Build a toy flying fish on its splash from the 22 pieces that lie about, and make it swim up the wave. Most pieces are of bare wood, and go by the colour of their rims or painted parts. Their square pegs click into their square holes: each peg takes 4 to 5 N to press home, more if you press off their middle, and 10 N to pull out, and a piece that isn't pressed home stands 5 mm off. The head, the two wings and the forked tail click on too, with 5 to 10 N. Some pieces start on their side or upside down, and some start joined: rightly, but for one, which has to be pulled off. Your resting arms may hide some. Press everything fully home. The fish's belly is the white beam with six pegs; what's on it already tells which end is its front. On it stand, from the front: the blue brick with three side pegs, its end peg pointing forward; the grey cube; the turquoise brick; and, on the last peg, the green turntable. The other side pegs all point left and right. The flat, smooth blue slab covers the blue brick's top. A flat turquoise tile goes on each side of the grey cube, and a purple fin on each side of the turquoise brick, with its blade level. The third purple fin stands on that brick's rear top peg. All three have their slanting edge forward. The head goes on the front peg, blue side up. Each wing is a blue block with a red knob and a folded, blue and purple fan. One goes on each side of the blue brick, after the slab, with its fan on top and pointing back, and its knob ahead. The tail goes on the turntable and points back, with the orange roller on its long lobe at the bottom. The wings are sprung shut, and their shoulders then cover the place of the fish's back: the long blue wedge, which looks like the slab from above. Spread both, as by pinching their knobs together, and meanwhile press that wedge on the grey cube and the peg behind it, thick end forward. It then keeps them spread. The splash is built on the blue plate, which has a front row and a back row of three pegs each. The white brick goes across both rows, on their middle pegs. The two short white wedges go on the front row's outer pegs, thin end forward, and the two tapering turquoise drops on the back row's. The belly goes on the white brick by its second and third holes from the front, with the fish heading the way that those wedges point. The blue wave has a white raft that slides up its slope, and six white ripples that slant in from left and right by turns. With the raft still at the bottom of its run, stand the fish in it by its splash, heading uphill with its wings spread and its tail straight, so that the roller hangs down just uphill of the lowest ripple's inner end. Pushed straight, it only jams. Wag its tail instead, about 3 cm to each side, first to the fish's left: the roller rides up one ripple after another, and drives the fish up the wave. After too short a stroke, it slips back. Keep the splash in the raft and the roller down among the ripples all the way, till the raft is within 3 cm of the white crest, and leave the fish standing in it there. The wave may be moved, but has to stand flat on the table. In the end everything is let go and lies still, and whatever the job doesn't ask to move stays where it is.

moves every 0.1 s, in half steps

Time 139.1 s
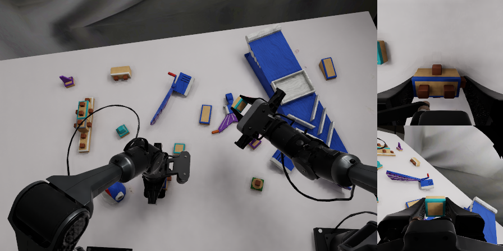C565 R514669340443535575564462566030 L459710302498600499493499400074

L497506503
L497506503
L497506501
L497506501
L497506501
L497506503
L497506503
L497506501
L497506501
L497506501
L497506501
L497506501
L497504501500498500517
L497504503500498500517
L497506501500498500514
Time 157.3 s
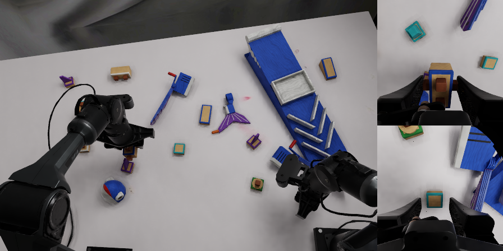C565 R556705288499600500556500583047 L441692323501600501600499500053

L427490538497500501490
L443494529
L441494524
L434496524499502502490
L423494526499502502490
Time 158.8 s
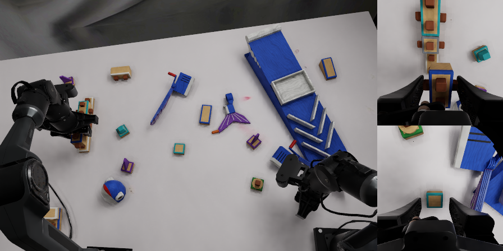C565 R556705288499600500556500583047 L403692334501600499600499505054

L468508506
L475508506
L483512505
L488516504
L490518505
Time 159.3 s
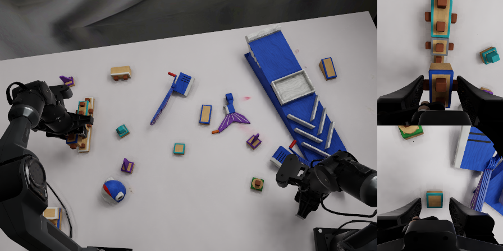C565 R556705288499600500556500583047 L399693334501600499600499506054

L490520505
L493518502
L496514501
L498510499
L498508499
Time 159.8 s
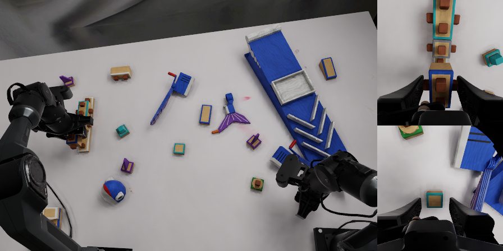C565 R556705288499600500556500583047 L398695335500600500600500506054

L498508499
L498508499
L498508499
L498506499
L498504499
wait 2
L500512500500504500490
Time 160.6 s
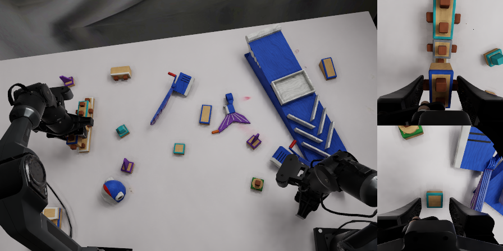C565 R556705288499600500556501583047 L397696335500600500600500505054

L502520501499506502490
L502522501
L501520503
L501514504
L499512508
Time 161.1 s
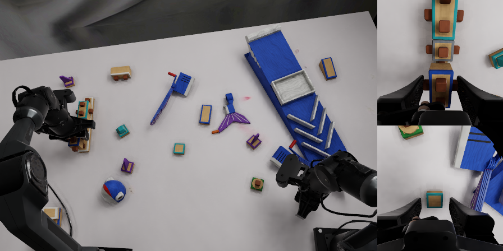C565 R556705288499600500556501583047 L397700335499600499600501503054

L500514506
L501516504
L501516504
L501512503
L502506501
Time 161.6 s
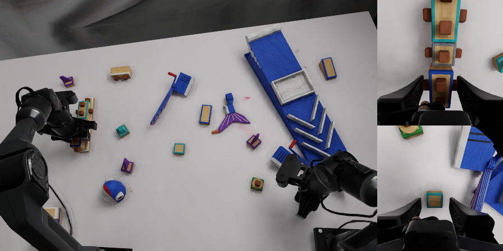C565 R556705288499600500556501583047 L397703335499600499600501503054

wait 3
L506502502
L508504503
L506506502
L506510502
L506510502
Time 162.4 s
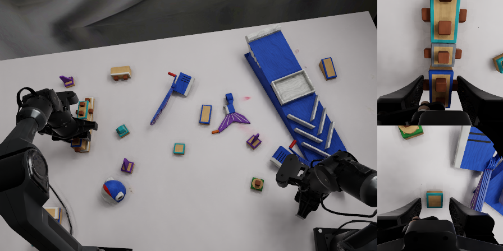C565 R556705288499600500556501583047 L397703335499600499600501503054

L506512502
L506512502
L504512501
L504510501
L506510502
L506512502
L506510502
L506510502
L506512502
L506510502
L506510502
L504512501
L504510501
L506510502
L506506502
L508500503
L508500503
L509502503
L509504503
L511506504
L511508504
L509510503
L508510503
L508512503
L508512503
L508510503
L508510503
L508512503
L508512503
L508510503
L508510503
L508512503
L508512503
L508510503
L508510503
L508510503
L508512503
L508506503
L508500503
L509500503
L512502502
L514504503
L516506503
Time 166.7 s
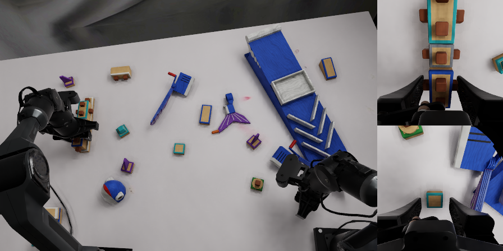C565 R556705288499600500556501583047 L398703336498600499600502502054

L512508502
L508506503
L504504501
L502500501
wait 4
L503506499
L501510498
L501514496
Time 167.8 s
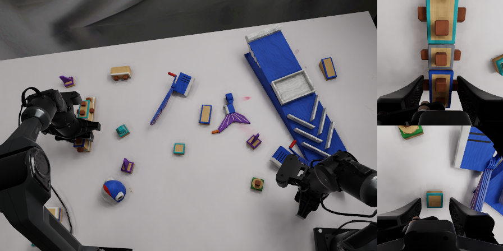C565 R556705288499600500556501583047 L398705336498600499600502502054

L502516494
L502520494499498497490
L503524492
L503526491494500498490
L503530491494500498490
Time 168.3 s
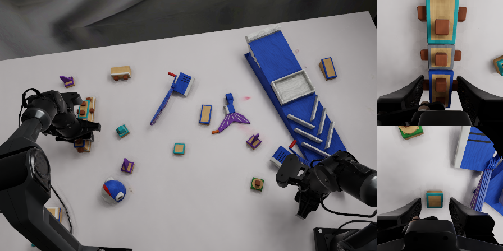C565 R556705288499600500556501583047 L398706336498600500600502502054

L504532489495500496490
L504536489493498495490
L502534488492498497490
L502530488492498497490
L504530489492500497490
L502530488492500497490
L504530489492500497490
L504530489492500497490
L504530489492500497490
L504530489492500497490
L504530489492500497490
L502530488492500497490
L502530488492500497490
L504530489492500497490
L504530489492500497490
L501522490494500498490
L500514494
L499506496498500499490
L498498499
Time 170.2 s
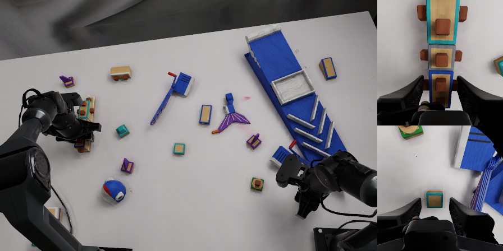C565 R556705288499600500556501583047 L398706336498600500600502502053

L498500499498500499515
L499502497498500499515
L499502497498500499512
hold
L498496499
L498496499
L498480499
L500464500
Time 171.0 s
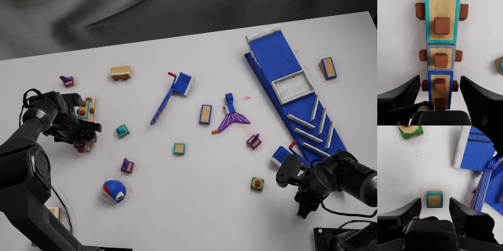C565 R556705288499600500556501583047 L398707335499600499600501502067

L499450502
L499440502
L499438502
L500438500
L521448514504500501500
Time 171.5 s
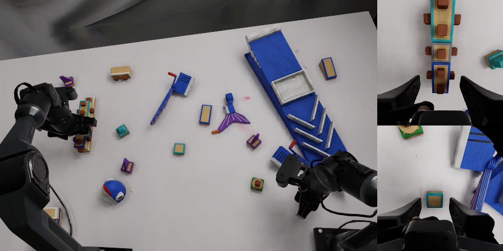C565 R556705288499600500556501583047 L398698336499600499600501502067

L539456527506502502500
L561464538508504503486
L574468543508506503486
L578472544507504505493
L579480540507504505500
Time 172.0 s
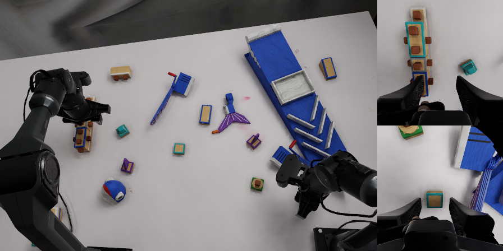C565 R556705288499600500556501583047 L409692343497600504600503499054

L580488537507504505500
L579492534505504504500
L580496530508504503500
L581498529508504503500
L582498527508504503500
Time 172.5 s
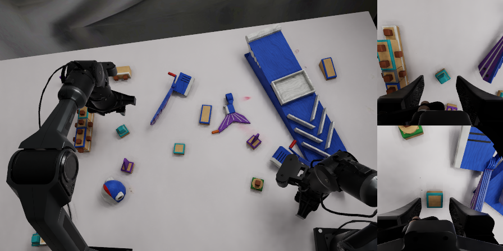C565 R556705288499600500556501583047 L428691350496600508600504495054

L584500525508504501500
L585500524510504501500
L585500524510504501500
L588500520511504500500
L590500517511504500500
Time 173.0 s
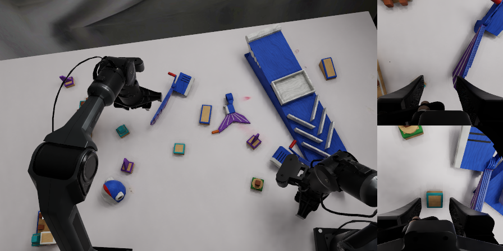C565 R556705288499600500556501583047 L446692354497599513600504492054

L588500514511506500500
L588502510511506500500
L588504508510504497500
L589506506510504497500
L589508501510504497500
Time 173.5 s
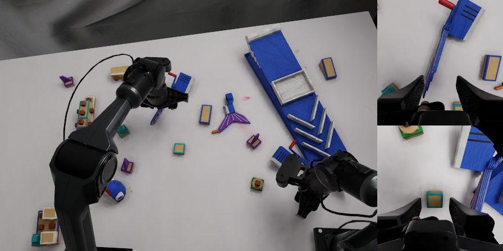C565 R556705288499600500556501583047 L464694354499599517599503488054

L590510498510504497500
L588510497510504497500
L585512494510504495500
L575512492510504495500
L563510495510504497500
